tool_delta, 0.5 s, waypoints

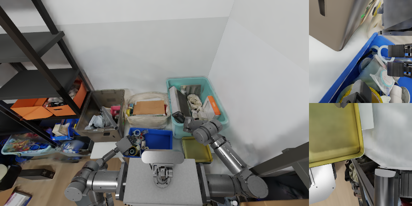R 448 993 409, 0 100 2, -73 -1 68, 124, tips -60 -28 152, -103 -169 146, -79 -190 142, -6 -90 64. L -262 1093 476, -14 94 31, 44 -23 87, 44, tips -58 83 128, -63 131 123, -41 158 128, -11 105 32. Camera 1214, -2 75 66, 100 3 0

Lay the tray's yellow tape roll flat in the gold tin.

R500500500500500500500 L471504515510490487494t500504497i502494497m503494498r500500500
